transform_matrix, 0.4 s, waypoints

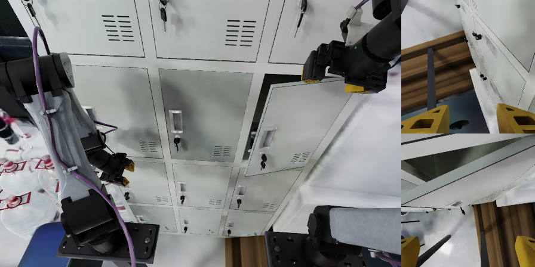R 269 -235 268, 53 2 -85, -13 -99 -11, 79. L 262 302 -156, 17 -34 -92, 96 -17 24, 35. Camera -143 25 525, 68 3 -73, 6 -100 2
right matrix: 0.837 -0.133 0.531 0.269 -0.170 -0.985 0.021 -0.235 0.520 -0.108 -0.847 0.268; gripper: 0.079
left matrix: 0.237 0.956 0.173 0.262 0.925 -0.168 -0.340 0.302 -0.296 0.240 -0.924 -0.156; gripper: 0.035

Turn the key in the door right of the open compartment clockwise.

right matrix: 0.846 -0.245 0.474 0.240 -0.214 -0.970 -0.118 -0.322 0.488 -0.002 -0.873 0.288; gripper: 0.080
left matrix: 0.495 0.844 -0.207 0.203 0.863 -0.506 0.005 0.246 -0.101 -0.181 -0.978 -0.271
